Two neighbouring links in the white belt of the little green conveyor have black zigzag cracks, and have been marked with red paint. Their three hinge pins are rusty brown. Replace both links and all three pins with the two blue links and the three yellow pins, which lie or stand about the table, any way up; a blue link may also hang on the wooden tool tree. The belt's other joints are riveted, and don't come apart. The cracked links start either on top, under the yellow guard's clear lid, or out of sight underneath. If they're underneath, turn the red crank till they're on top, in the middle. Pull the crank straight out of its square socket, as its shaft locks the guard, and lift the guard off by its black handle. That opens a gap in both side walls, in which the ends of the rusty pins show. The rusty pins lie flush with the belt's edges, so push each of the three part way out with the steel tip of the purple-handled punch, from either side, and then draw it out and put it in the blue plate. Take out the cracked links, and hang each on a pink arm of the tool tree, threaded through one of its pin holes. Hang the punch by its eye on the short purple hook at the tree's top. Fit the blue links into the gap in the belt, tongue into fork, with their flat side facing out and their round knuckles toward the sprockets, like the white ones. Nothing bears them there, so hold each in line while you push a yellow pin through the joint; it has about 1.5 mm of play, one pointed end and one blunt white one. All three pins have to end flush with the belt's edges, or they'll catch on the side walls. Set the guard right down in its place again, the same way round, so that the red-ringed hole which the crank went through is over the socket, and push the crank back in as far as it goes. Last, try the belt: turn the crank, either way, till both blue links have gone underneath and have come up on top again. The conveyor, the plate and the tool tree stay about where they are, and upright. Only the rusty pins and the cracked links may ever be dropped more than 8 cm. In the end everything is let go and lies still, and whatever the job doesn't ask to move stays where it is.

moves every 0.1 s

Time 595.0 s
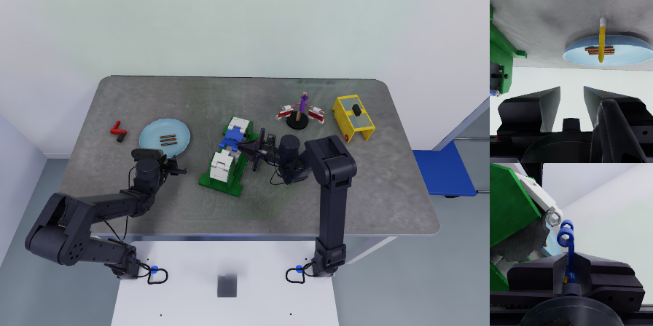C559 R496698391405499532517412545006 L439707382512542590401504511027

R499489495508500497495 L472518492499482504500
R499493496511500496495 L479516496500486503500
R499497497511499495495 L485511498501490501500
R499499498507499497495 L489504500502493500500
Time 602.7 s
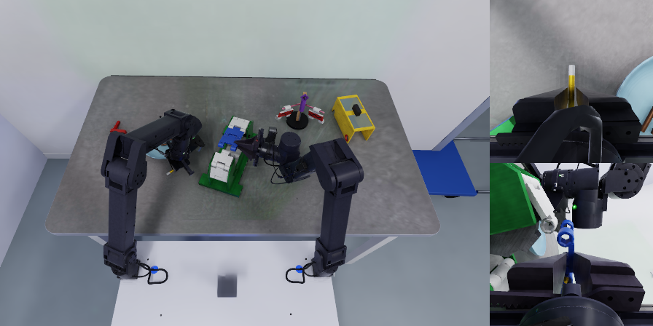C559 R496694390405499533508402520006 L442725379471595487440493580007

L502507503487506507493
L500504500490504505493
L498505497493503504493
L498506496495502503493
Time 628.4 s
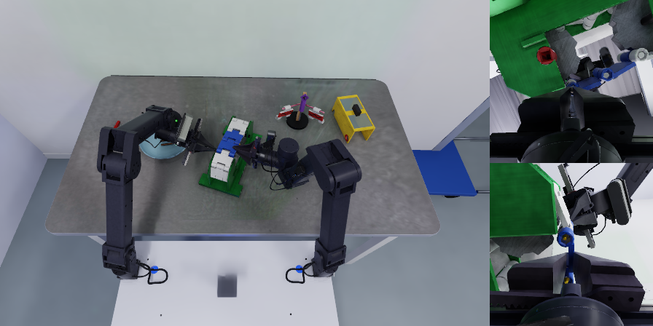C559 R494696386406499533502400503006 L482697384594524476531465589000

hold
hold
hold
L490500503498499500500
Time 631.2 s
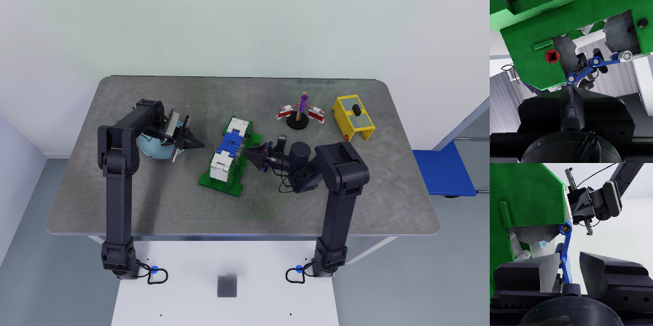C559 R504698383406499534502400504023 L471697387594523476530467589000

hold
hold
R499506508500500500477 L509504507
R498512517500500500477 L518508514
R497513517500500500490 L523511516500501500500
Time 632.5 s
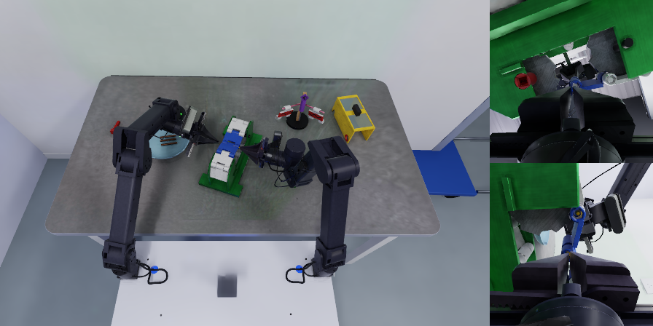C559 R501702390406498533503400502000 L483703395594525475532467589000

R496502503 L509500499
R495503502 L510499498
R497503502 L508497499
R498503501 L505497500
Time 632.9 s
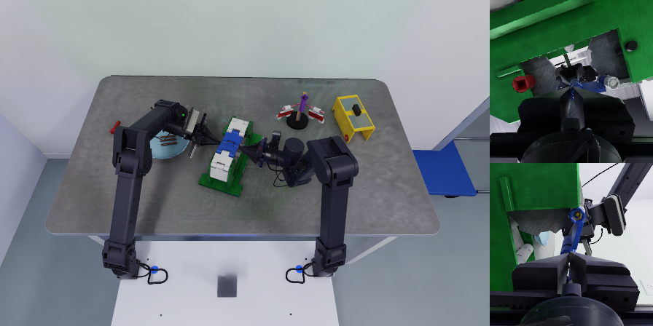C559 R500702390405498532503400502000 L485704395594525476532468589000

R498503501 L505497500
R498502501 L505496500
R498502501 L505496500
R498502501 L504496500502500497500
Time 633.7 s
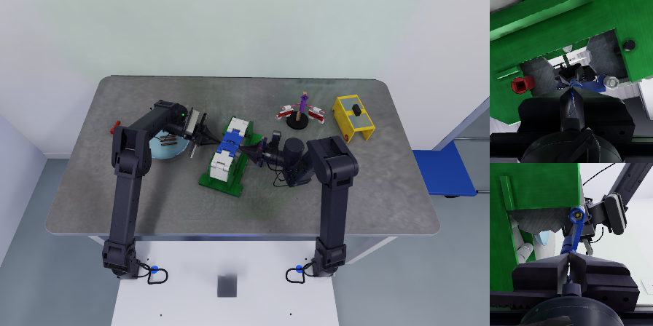C559 R500702390406498533503400502000 L485704395594525477531466589000

R498501500 L504497499
R504502498 L498497501
R509502496 L494497502
R512501496 L490500502
R509499497 L489504502
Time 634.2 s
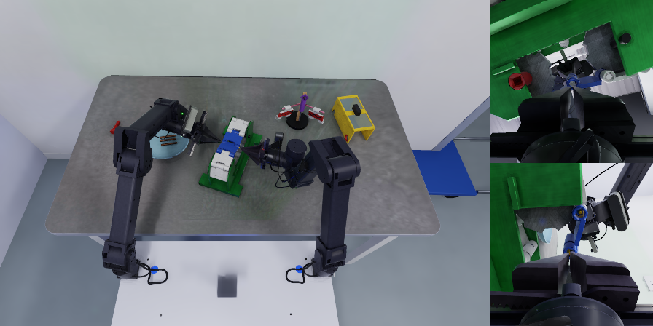C559 R503703390406499534502400504000 L484702396594522476531464588000

R507498497 L489504502
R508498497 L490504502
R510499497 L489505503
R509499497 L488505503
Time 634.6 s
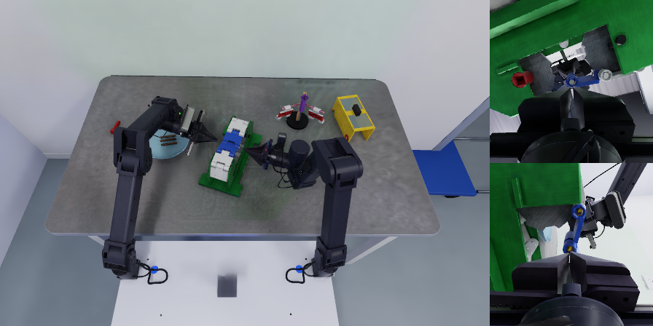C559 R505703389406499534502400504000 L482701397595522476531464588000

R509499497 L488505502
R507498497 L490505501498500502500
R504499498 L493505500498500502500
R502499499 L495505499498500502500
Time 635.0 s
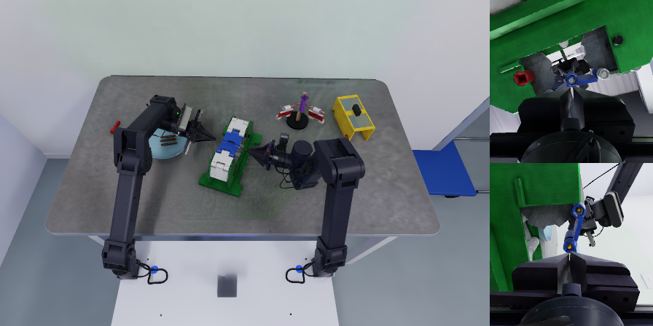C559 R507703388406499534502400504000 L480701398595521476530464588000

R502499499 L495506499
R502499499 L495506499
R502499499 L495506499498500503500
L496505500
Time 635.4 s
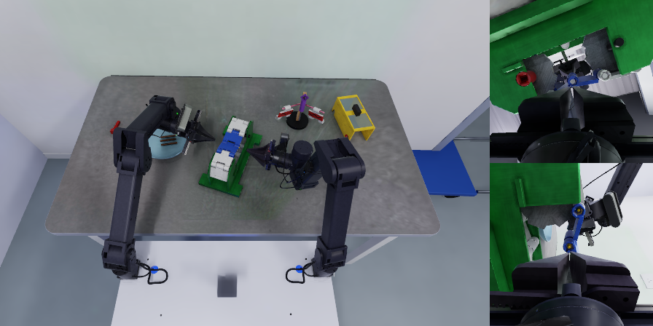C559 R507703388406499534502400504000 L480702397594522476531465589000

L498503500
hold
hold
hold
R493500502 L507500502
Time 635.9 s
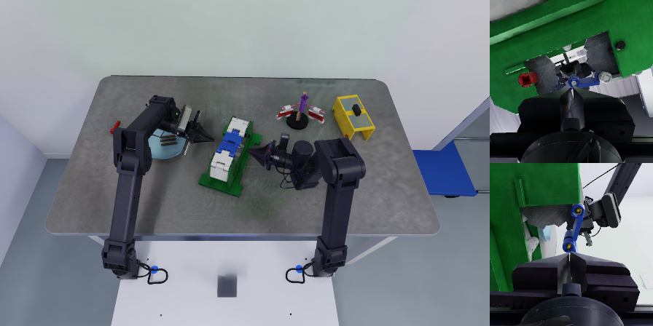C559 R507702388406499533503400503000 L479703398594523476531467589000

R488501504 L514501504
R486502505 L517500504
R490503504 L514499503
R493502504 L510498502
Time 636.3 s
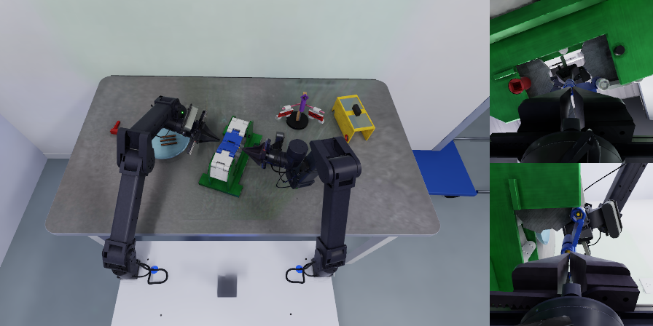C559 R503702389405498533502400502000 L484704399594524475532468589000

R495502503 L509497501
R495502503 L510496500
R496503503 L510495499
R494503503 L507495500
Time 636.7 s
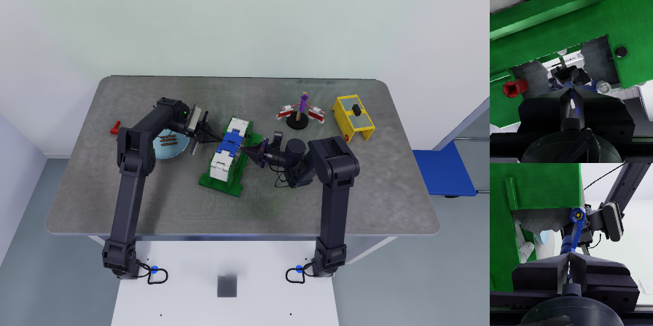C559 R501702390405498532502400501000 L486704398594525475532468589000

R493503503 L504495501502500498500
R495503502 L503495500502500498500
R498503502 L503495500502500498500
R499503502 L503494500502500498500
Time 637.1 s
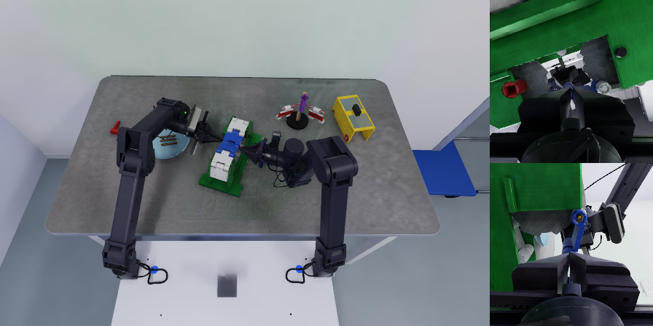C559 R500702390405498532502400501000 L487704398594525476531468589000

R499502502 L503495500502500498500
R498502502 L503495500
R499502502 L503496500
R499502501 L503497500
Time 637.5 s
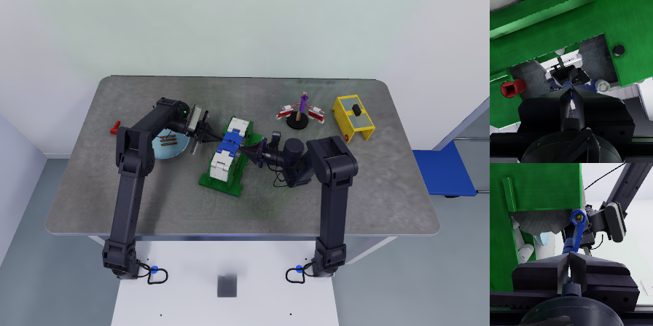C559 R500702390405498532503400502000 L487704399594525477531467589000

R499502501 L503497499
R499502501 L502497499
L502497499
L502498499
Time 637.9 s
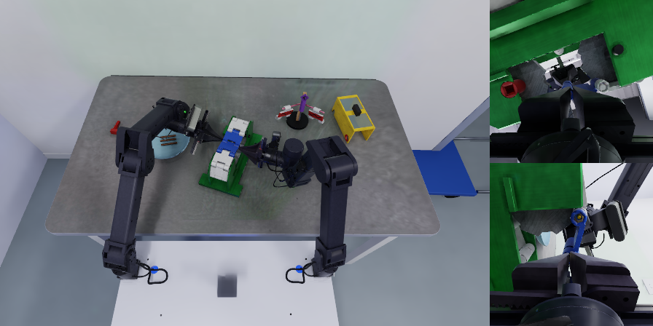C559 R500703390406499533503400503000 L486704399594525477531466589000

L503498499
L503498499
L503498499
R506500498 L497498501
R510500496 L493498502
R513500495 L490498503
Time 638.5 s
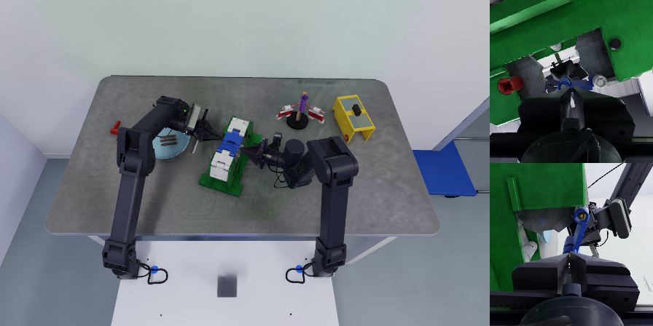C559 R501704390406500535502400505000 L486702399594523476531464588000

R510498496 L489503503
R509496495 L488507502
R509496494 L488507502
R510496495 L487506503
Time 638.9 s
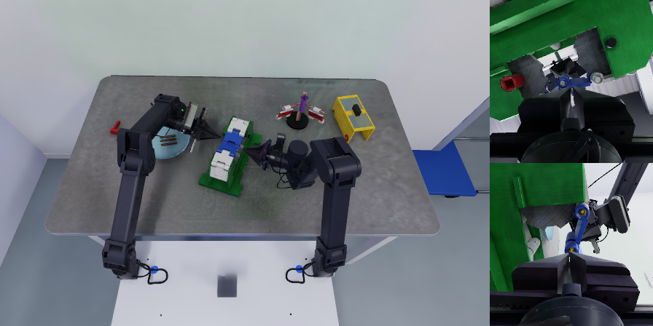C559 R504704389406500535502400506000 L484701400595522476531464588000

R510496494502498500500 L487506503
R510496494503498500500 L488507502
R508497495503498500500 L490507501
R505497496503498500500 L491507500498500502500
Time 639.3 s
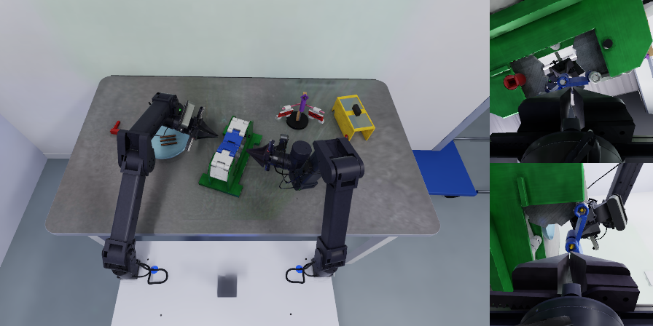C559 R507704389406500535502400506000 L482701401595522476530464588000

R503496496503498500500 L493507500498500502500
R502496497503498500500 L494507499498500503500
R502497497502498500500 L494507500498500503500
R502497497 L494507500
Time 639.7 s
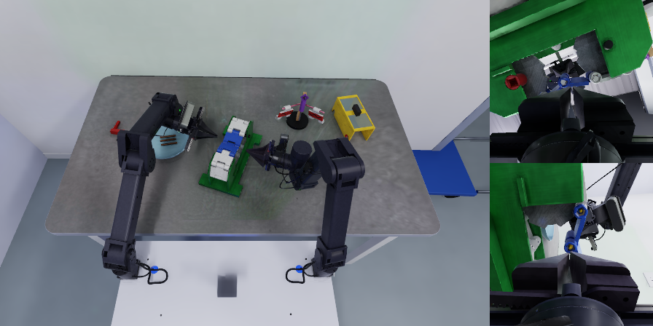C559 R507703388406500534502400505000 L481702401595522476530465589000

R502497498 L495506499
R501499498 L497504499
R501500499 L499502499
hold
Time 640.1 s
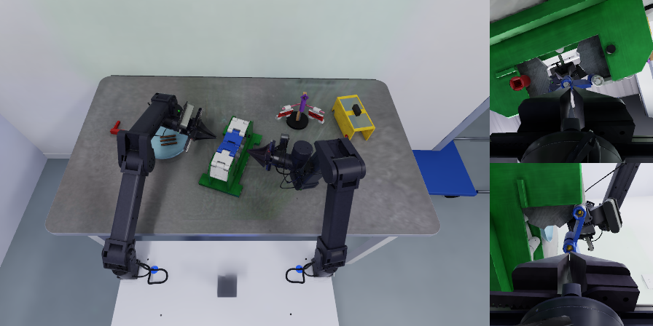C559 R507703388406500534502400504000 L480703401594523476531466589000

hold
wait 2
R511498505502500496540
R522498509503501492540
R528499511504501489533
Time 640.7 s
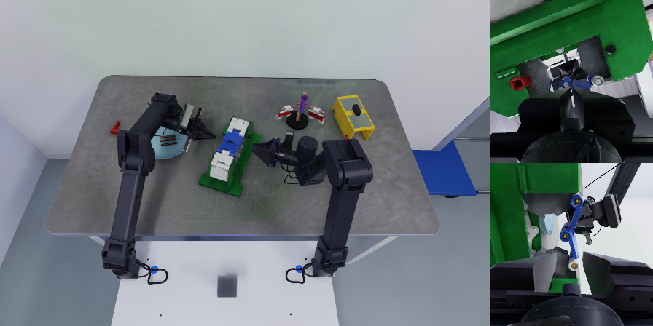C559 R513701391406504535496400500036 L480703401594523476531466589000

R528502510503501488513
R527502509503500488500 L488501503499494500540
R527503509503501488500 L476502506497488500540
R527503509502501488500 L470499511498485499540
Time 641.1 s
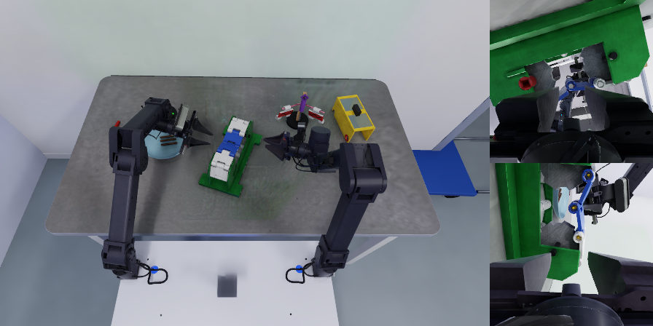C559 R524701396409516537481402495043 L474704401596524483524471593037

R527502509502501488500 L470497513499484499540
R528501509503501488500 L473498511498485499539
R528502509503501487500 L473497512498485499523
R529502510503501487500 L471497511498484498508
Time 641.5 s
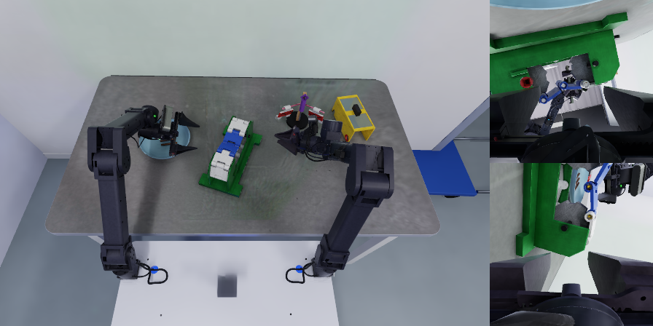C559 R535700400412527540467406491043 L462705403597525502504476597082

R529501510503501487500 L471497511498484498500
R528502510503501487500 L471496512498485499500
R528503509503501488500 L471496512498485500500
R528503509502501488500 L470498511498485500500
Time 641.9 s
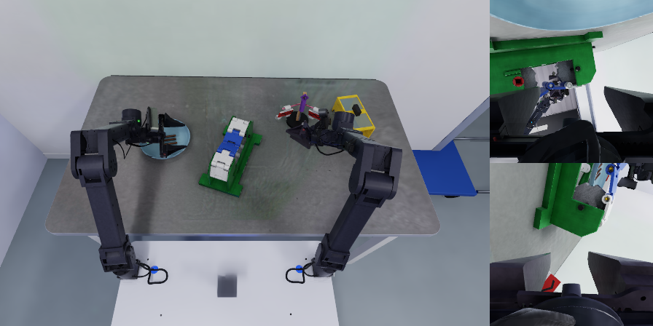C559 R546699405418538543453413486043 L450706406595525521484481597082

R529502510502501488500 L470498511498485500500
R529501510502501487500 L470498511498485501500
R529502510502501487500 L470497510498485501500
R528502510503501488500 L470497510499485501500
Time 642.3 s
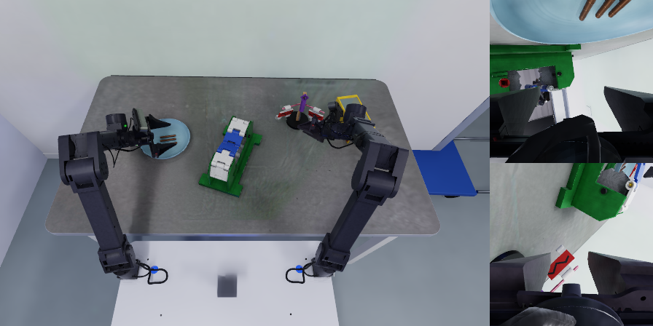C559 R557698410425547547440422483043 L438707408588527538465487593082

R529502509503501488500 L469497510499485501500
R529501510502502488500 L469497511499485501500
R529501510502502488500 L469497510499484501500
R529502510502501488500 L469497510499484501500
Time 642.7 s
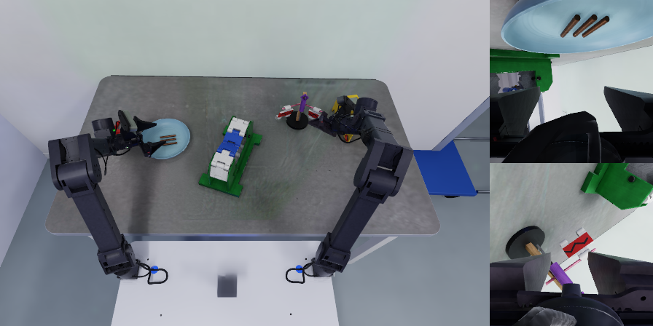C559 R569698415434555551428433480043 L426708410579531553446492584082

R529502510502501488500 L469497510499485501500
R529501510502501488500 L468497510499485501500
R529500510502501488500 L468497509498485501500
R530501510502502488500 L468496510499485501500
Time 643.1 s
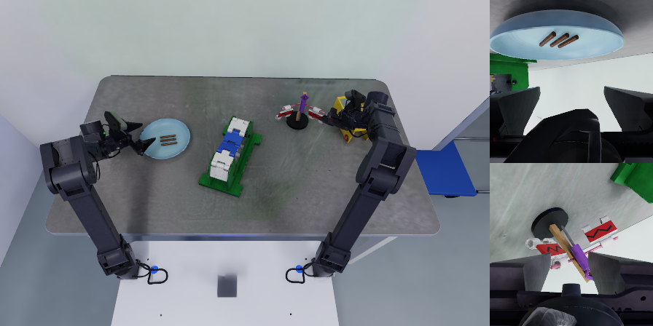C559 R580697419444562555419446478043 L414709413567535566431496572082

R529502510502502488500 L468496509499485502500
R529502510502502489500 L468496509499485502500
R529501510502501489500 L468496509499484502500
R530501510502501489500 L468497509499484502500
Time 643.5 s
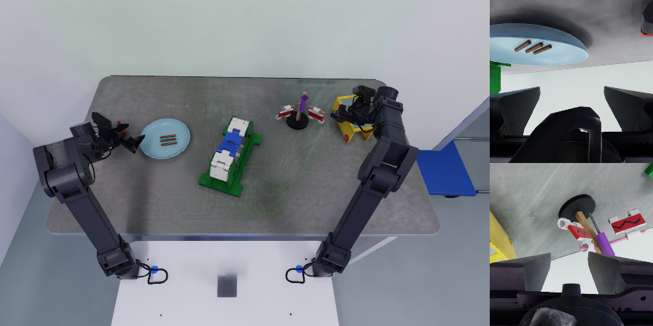C559 R591696424455566560411460477043 L402710414552540576418499557082

R530501510502502488500 L468496509499485502500
R529501511502502488500 L467495510499485502500
R529500511502502488500 L466495510499484502500
R530501511502502489500 L467497509498484502500
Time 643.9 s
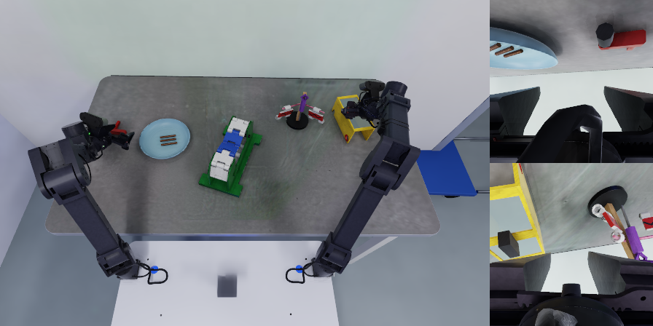C559 R603695429466569564406475477043 L390711416535545582408500539082

R530501510502502489500 L467499509498485501500
R529502510502502489500 L469505509499486501500
R529501511503501489500 L471511508499487501500
R527503510502501490500 L479514507500490502500
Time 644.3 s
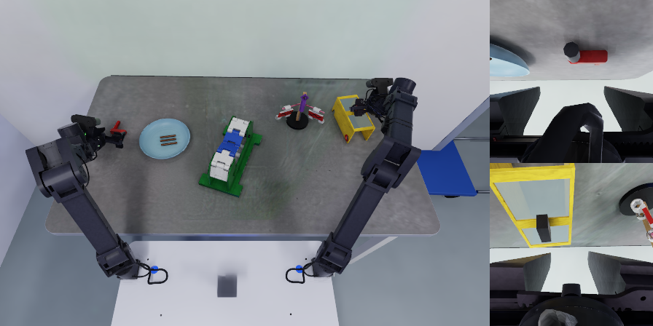C559 R614694434477569568403490477043 L379716418521550584403502523082

R523506509502502491500 L485512507502493502500
R518507507501502493500 L490510506503496502500
R511505505501501496500 L493503505503498502500
R507508502 L496501504503499502500
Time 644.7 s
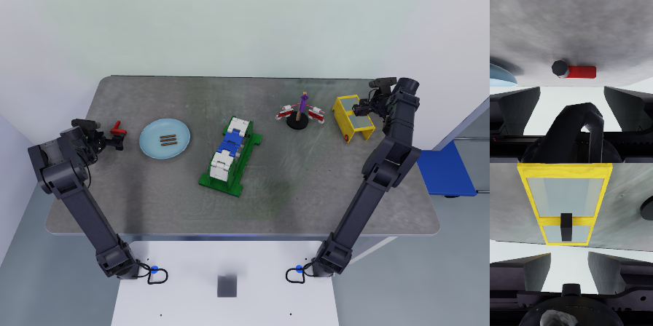C559 R619696436483569570402499478043 L376721418517551585402502518082

R504511502 L497501504504499502500
R503513502 L497503504503499502500
R502512501499501500500 L498503504503500502500
R502511501 L498502504503500502500
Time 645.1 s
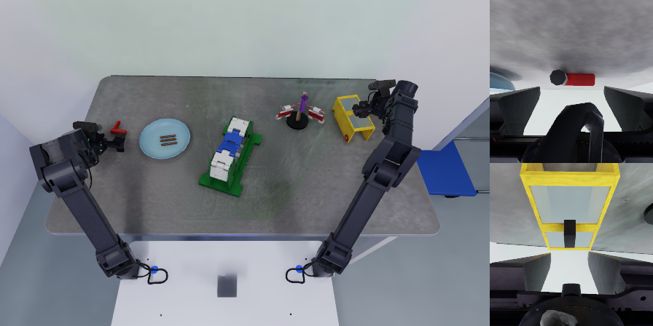C559 R620699436484569570402499478043 L376725418516551585401502517082

R502510501 L499501505504500502500
R503509502500501499500 L498501504504500502500
R503509501 L499499504503500502500
R502506501 L499496504503500502500
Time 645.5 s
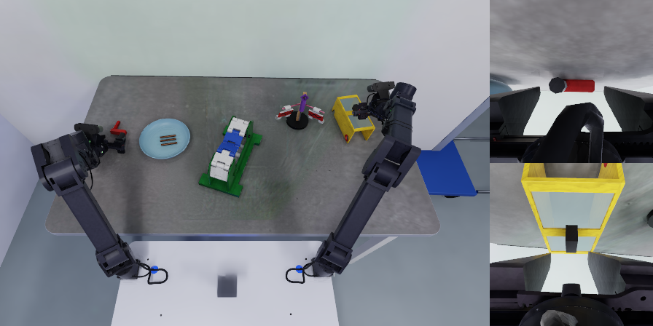C559 R621701437485569571402501478043 L375727418516551585401502517082

R501504500 L499494504503500502500
R501504500 L499494504503500502500
R501504500 L499494504503500502500
R501504500 L500494504503501502500
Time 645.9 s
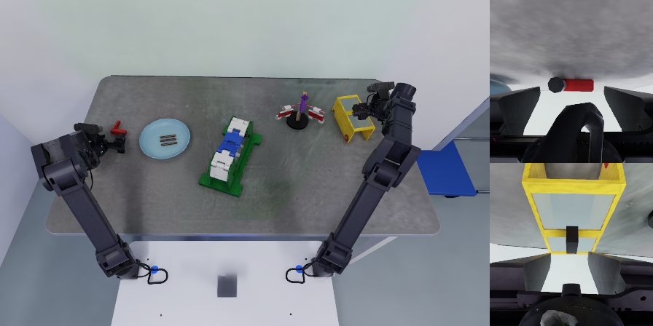C559 R621701437485569570402501479043 L375727419515550585401501517082

R501503500 L500495503503501502500
L500496502
L500498501
hold
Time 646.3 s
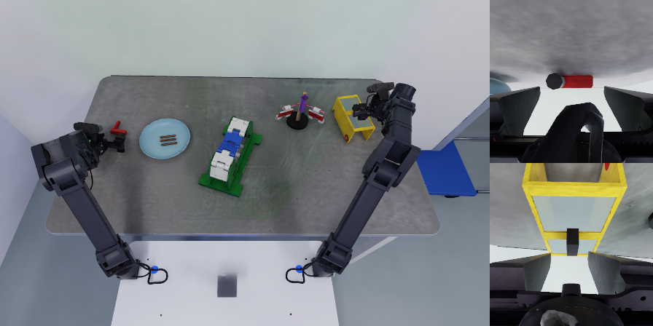C559 R621702437485570570402500479043 L375726419515549586401500517082

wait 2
L503503507
L504507514
R499505505 L504510518
R498509509 L502510517
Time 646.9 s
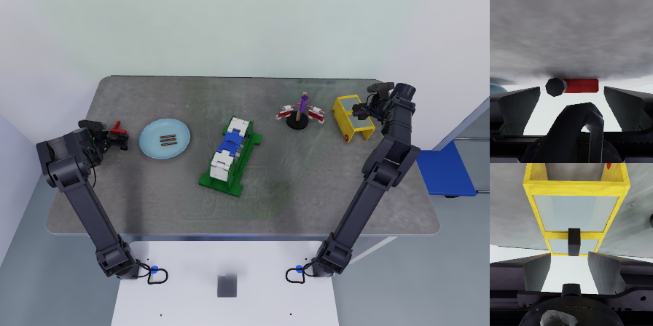C559 R621703438485570570402500479043 L377728424516548586402499519082

R496513512 L500507512
R495512513 L499505508
R496511513 L498504506
R496511513 L499505506
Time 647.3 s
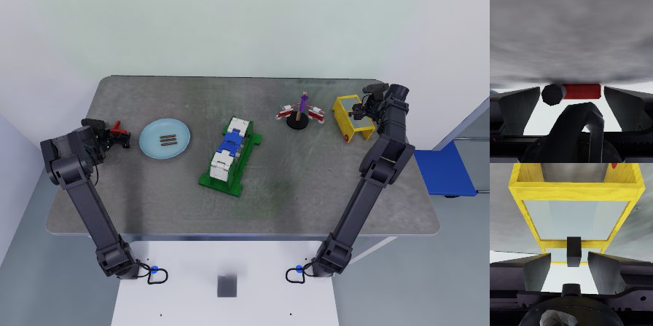C559 R620708442485570570402500479043 L377730428516548586402499519082

R497507508 L499503504
R497502504 L498502501
R499498502501500500465 L497500501500498499471
R499499501501500500465 L497501501500498499471
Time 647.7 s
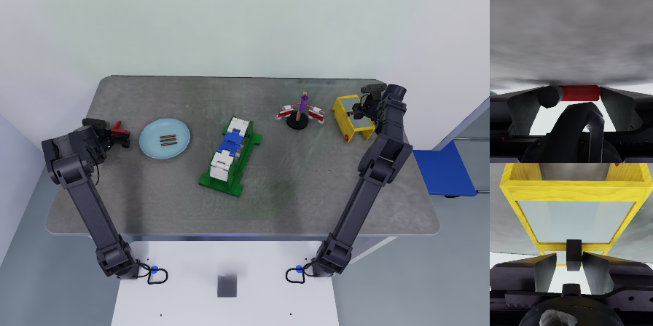C559 R620709443485570570402500479023 L378730428516548586402500518067

R498500501500499500478 L498501500500499500484
R499500500500500500493 L498501500499499500490
R499500500500500500493 L498501500499499500490
R499500500500500500493 L498501500499499500490
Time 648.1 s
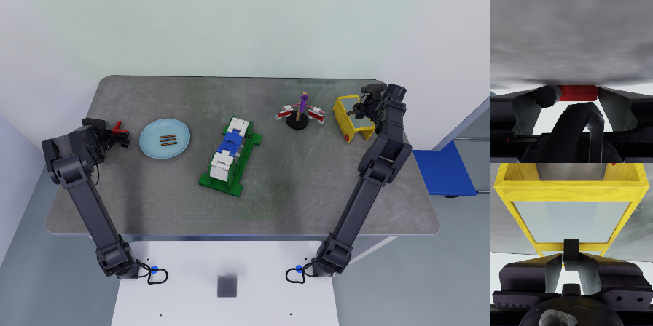C559 R620709443485569570402500480016 L377730428515548586402500518064

hold
hold
R499492500 L499493499
R499484500 L499486499
R499478500 L500479500
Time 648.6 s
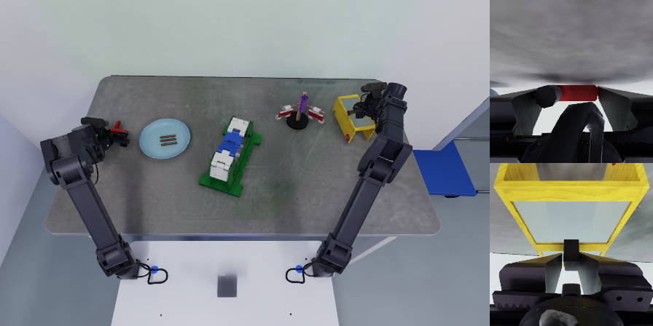C559 R620707443485571569402500480016 L377728428515550585401500517064

R500475502 L501475501
R500483502 L501483501
R499491501 L501491501
R499497501 L501496501
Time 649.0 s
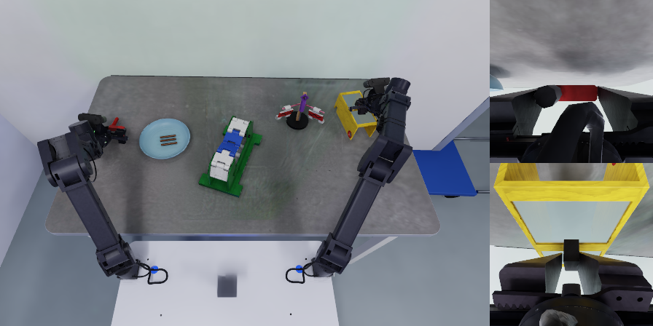C559 R620703443486571569402500480016 L377724428515550585401500517064

R499496502 L500496501
R500495502 L500495501
R500495502 L500495501
R500495502 L501496501
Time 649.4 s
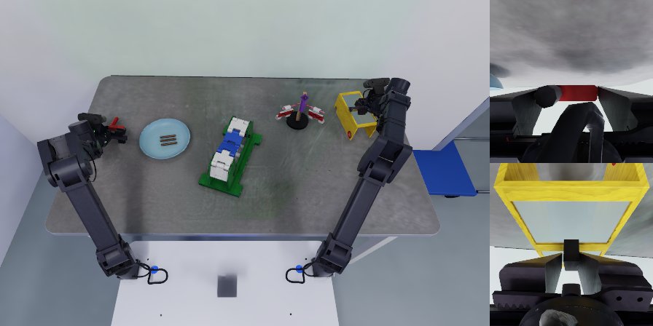C559 R620703443486571569402500480016 L377723428514550586401500517064

R500495502 L501498501
R500496502
R499497501
hold
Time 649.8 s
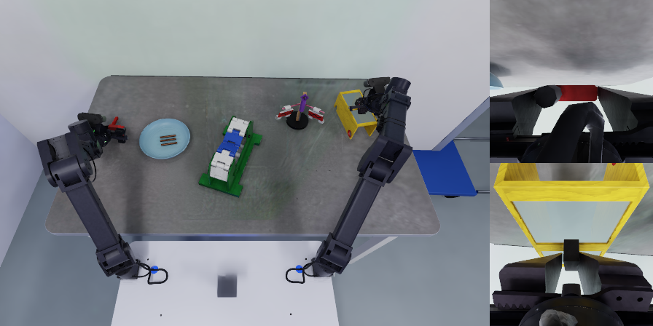C559 R620702443485570570402500479016 L377723428515549586401500517064

hold
hold
R494490491500501500490
R488480481500503500490
R485472477501505499490
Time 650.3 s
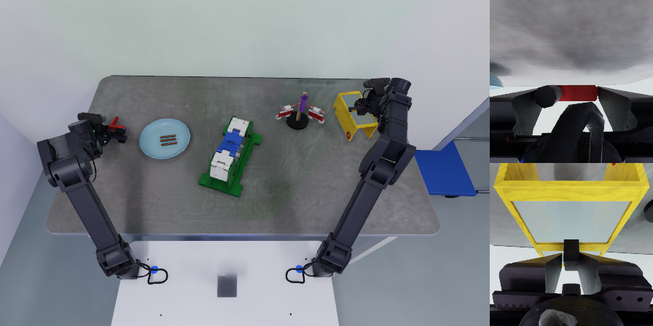C559 R616698438485570570402499481016 L377723428515549586401500517064

R491479487501504498490
R492483486500504499490
R490485479499505499490
R486478475499506499490
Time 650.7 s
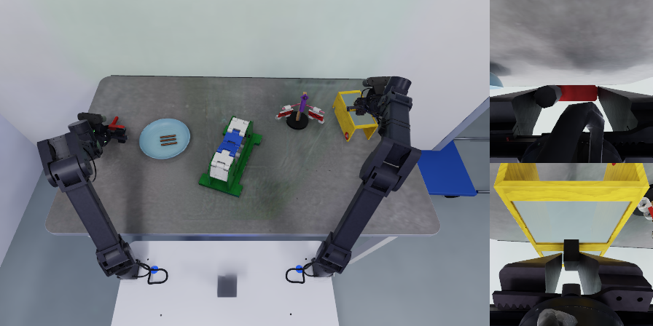C559 R611690431489570571401499485016 L377723428515549586401500517064

R491480486501505499490
R492482486500505499490
R491484479498506499490
R487478475498506499490
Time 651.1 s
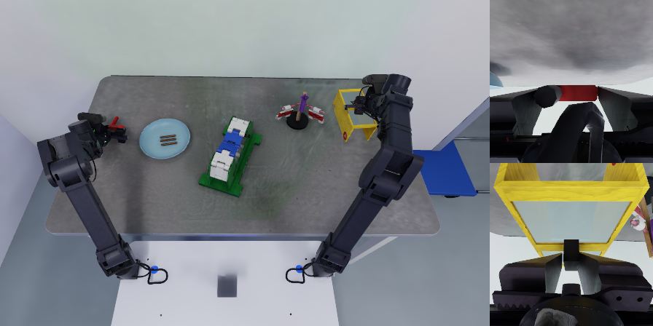C559 R607681424493569572400500490016 L377723428515549586401500517064

R491483484500504499490
R492486483499505500490
R490485478498506500490
R486477474499506499490
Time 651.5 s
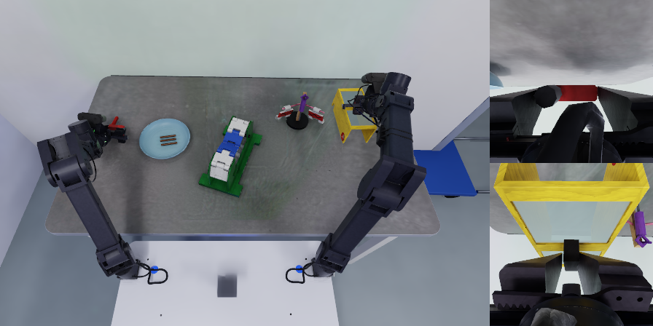C559 R602674417496569572400500495016 L377723428515549586401500517064

R491482483500504499490
R491487483499505499490
R489487479497507499490
R489486482498505499490
